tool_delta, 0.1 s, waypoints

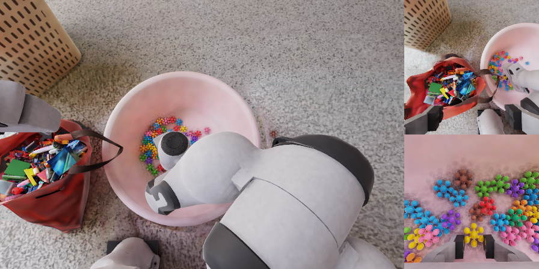R -106 846 121, -13 99 -6, -50 -1 87, 23. L -354 430 133, -2 100 -1, 100 2 1, 77. Camera 871, 0 96 27, 100 0 0

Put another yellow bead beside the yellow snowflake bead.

R468475420502500500495 L500500500500500500500
